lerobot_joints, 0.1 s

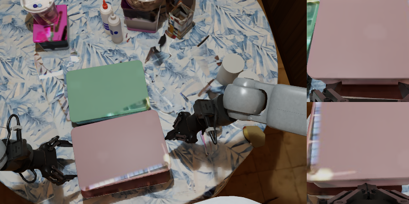R joints 28 15 -92 116 42 -15 -36, 332 -137 122, 3 59 -81, 100 -6 0, 0. L joints 16 -24 38 -109 -20 23 54, 342 135 120, -3 -57 -82, -100 4 1, 89. Camera 111 -37 1066, 34 -10 -93, -27 -96 0
{"right_j1.pos": 27.8, "right_j2.pos": 14.8, "right_j3.pos": -92.0, "right_j4.pos": 115.7, "right_j5.pos": 41.9, "right_j6.pos": -15.3, "right_j7.pos": -36.0, "right_grip.pos": 0, "left_j1.pos": 16.1, "left_j2.pos": -24.1, "left_j3.pos": 38.0, "left_j4.pos": -109.3, "left_j5.pos": -20.2, "left_j6.pos": 23.4, "left_j7.pos": 54.5, "left_grip.pos": 100}

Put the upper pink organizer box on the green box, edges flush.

{"right_j1.pos": 28.1, "right_j2.pos": 20.6, "right_j3.pos": -89.6, "right_j4.pos": 110.2, "right_j5.pos": 46.0, "right_j6.pos": -13.1, "right_j7.pos": -37.5, "right_grip.pos": 0, "left_j1.pos": 12.7, "left_j2.pos": -30.2, "left_j3.pos": 37.5, "left_j4.pos": -102.5, "left_j5.pos": -19.9, "left_j6.pos": 21.1, "left_j7.pos": 58.6, "left_grip.pos": 100}
